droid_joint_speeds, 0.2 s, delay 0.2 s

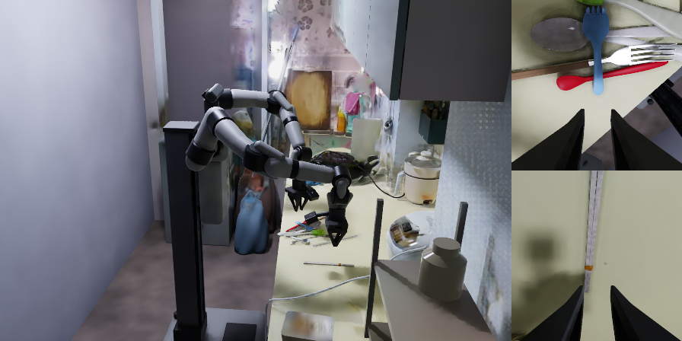R joints -63 42 -54 -63 -88 -79 -15, 513 -307 88, -1 -1 -100, -9 100 -1, 25. L joints -91 12 -102 -89 114 50 17, 384 -8 74, 1 -1 -100, -80 -59 0, 25. Torso joints 609. Base. Camera 378 -1773 882, -9 93 -34, 100 10 0

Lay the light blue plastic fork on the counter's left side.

[0.00, 0.00, 0.00, 0.00, -0.01, 0.00, 0.01, 0.71, -0.03, -0.09, -0.01, 0.08, 0.04, -0.05, -0.02, 0.72, 0.000, 0.000, 0.000, 0.00]
